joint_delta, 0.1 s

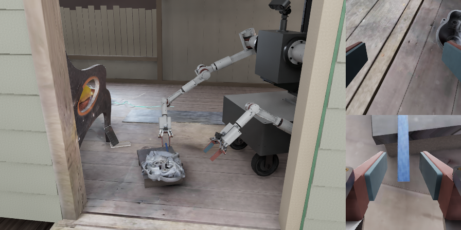R joints 156 -83 -100 12 58 64 -116, 707 -212 93, 9 61 -79, 99 -14 1, 38. L joints -87 -86 104 -122 10 73 -17, 642 408 312, 73 3 -68, 4 -100 0, 78. Torso joints 20. Base. Camera 1113 1644 1000, -22 -91 -34, -97 24 0

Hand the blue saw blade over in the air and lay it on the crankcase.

R498500501495498502503464 B500500500
